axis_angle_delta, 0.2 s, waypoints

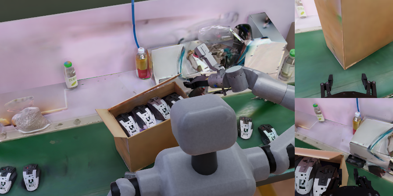R 492 -133 290, 66 42 -62, 48 -87 -9, 28. L 244 169 39, 89 -25 -38, -26 -96 1, 70. Camera -497 292 1440, 63 -16 -76, -24 -97 0

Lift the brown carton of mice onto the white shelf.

right position: -0.2 0.8 -0.2; rotation: 0.68 0.46 -0.58 0.9; gripper: 2.6
left position: 0.3 -0.3 -0.1; rotation: 0.83 -0.42 0.37 0.2
